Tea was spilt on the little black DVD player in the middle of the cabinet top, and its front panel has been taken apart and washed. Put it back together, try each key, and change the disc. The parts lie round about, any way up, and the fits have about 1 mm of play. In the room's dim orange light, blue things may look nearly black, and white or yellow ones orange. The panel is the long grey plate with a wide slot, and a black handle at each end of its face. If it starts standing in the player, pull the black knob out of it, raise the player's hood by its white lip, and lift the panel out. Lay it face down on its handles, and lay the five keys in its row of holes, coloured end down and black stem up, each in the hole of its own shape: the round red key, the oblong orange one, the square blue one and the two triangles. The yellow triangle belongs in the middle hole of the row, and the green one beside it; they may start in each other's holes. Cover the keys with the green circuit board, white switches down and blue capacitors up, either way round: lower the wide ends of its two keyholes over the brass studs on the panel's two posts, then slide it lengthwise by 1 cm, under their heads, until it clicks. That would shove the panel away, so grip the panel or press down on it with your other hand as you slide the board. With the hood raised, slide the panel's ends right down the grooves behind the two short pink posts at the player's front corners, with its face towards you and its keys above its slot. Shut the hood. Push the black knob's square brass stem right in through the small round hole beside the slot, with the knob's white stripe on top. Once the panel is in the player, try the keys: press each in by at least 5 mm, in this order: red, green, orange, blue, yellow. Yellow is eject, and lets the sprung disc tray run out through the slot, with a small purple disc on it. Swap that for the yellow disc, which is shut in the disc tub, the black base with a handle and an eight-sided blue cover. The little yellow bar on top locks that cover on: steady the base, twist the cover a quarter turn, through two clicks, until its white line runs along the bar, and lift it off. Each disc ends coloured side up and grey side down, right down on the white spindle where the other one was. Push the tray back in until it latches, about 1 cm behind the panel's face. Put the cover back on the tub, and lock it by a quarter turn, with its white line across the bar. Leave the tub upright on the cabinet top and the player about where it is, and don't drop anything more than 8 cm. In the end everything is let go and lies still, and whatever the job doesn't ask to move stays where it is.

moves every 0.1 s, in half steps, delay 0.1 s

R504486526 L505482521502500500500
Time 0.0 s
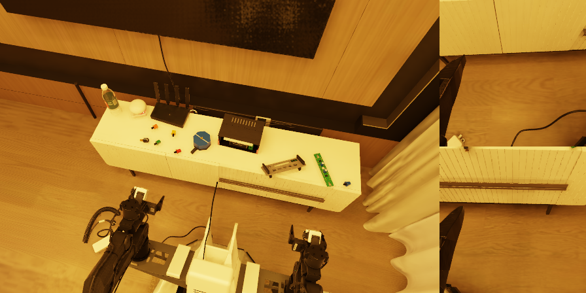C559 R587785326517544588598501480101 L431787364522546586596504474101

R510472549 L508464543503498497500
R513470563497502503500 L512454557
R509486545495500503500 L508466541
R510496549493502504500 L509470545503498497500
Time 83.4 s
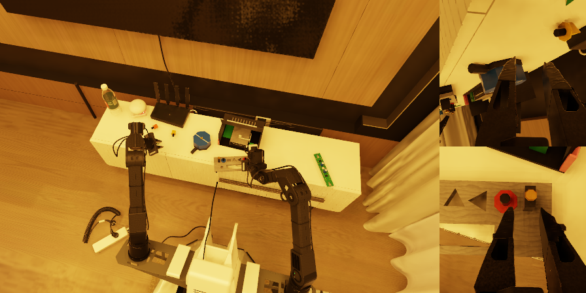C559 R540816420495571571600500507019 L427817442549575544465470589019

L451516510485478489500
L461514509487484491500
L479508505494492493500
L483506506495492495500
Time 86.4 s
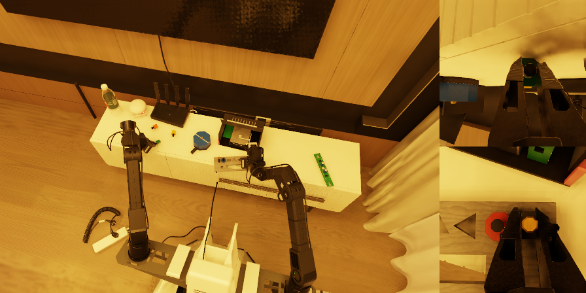C559 R541823427496571571600501505010 L417829450552576538441500580009

R500500502500498500490 L504502499500502500492
R500502500500498500490 L502502501500502500492
hold
hold
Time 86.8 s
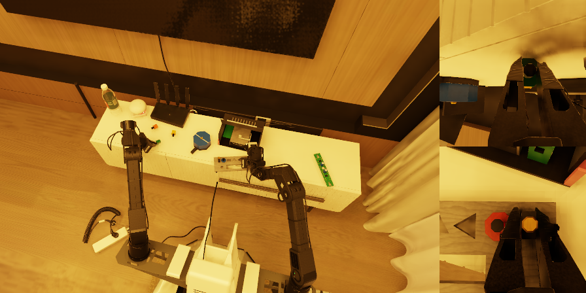C559 R541823427496571570600501505010 L417829450552576538441500581009

hold
hold
R500492500 L500470498502500501492
R500484502500502500490 L498440499
R500486502 L496444501
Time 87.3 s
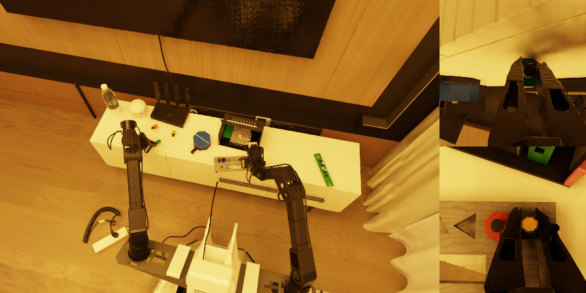C559 R541823427495571570600501506010 L418827449553577537442501581009

R498490499500512500490 L519454502512514507492
R498490499500522500490 L539462493517526510492
R492490502500524500490 L549464490519528512492
R486488503502522500490 L553466491521530511492
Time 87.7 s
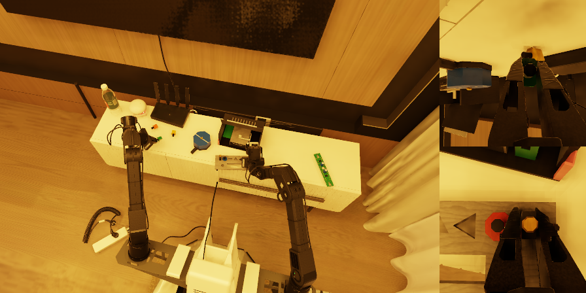C559 R542823427503572569600500495010 L422818449553576538452490587009

R486490503502522500490 L549476490521530511492
R488494501502522500490 L547480491521528511492
R490494502502522501490 L549482490521528511492
R490496502504524501490 L549482490521530511492
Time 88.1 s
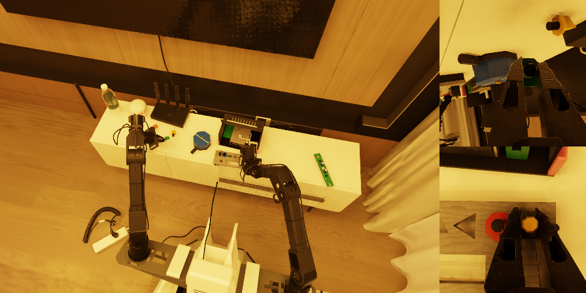C559 R542823427515572567598499479010 L431814447554575537472474593009

R490500502504520499490 L549484490521530511492
R488504503502514500490 L547486491522528513492
R492506502502506500490 L547488491522528513492
R494508499 L549486490521530511492
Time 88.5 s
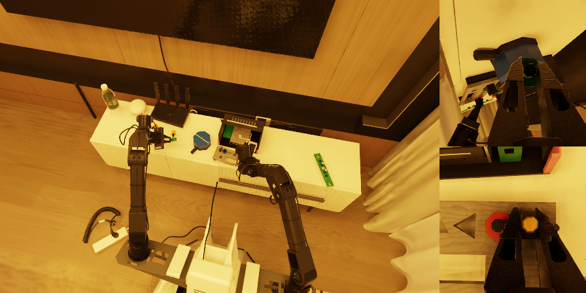C559 R541823427524571566594500466010 L442812445555575537498457590009

R495508497500500500514 L549488490521530511492
R495506497498500500505 L547488491521528511491
R491482480 L549490490523528511491
R485456463502500501500 L547490491523528511491
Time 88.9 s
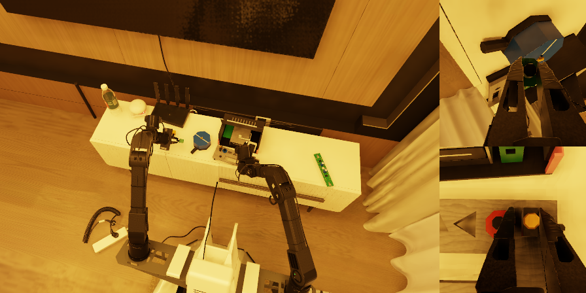C559 R541823427524571566594500466016 L450810444556574536518446582009

R488432458504488501500 L545490491521526509491
R494412468507480504500 L543490492519526510491
R504422485508486506500 L532492494514518507491
R517426496510482506500 L534492494516518506491
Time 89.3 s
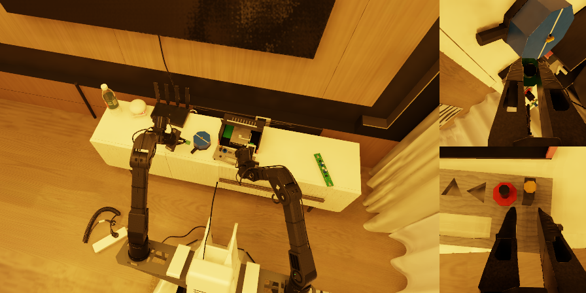C559 R539815420518571568597501474015 L459809442557574536536438569009

R524430498512470505500 L537492493521524509491
R536442497514468505500 L549490490523528509491
R544446504516472506500 L549490490523528511491
R545458508516472506500 L547492491523528511491
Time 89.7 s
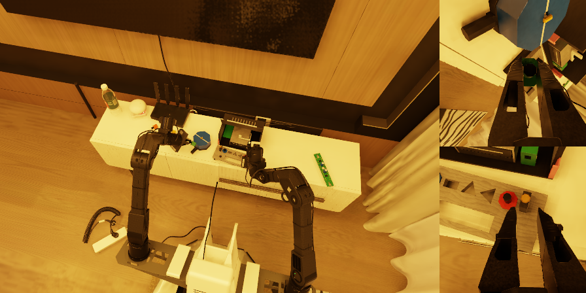C559 R542804420496566575600507499015 L468808441558573536554432550009

R543466508515472504500 L548492493523528511491
R543474508517472502500 L548494493523528511491
R541478509517472502500 L550494492523528509491
R544486510517472504500 L548494493523528509491
